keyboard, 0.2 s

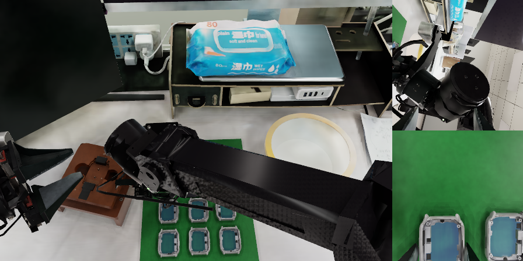R -53 583 302, -2 92 40, 100 0 5, 36. L -182 421 245, 85 9 52, -2 -98 21, 48. Camera 604, 0 80 60, 100 0 0

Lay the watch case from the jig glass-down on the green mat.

R> x11
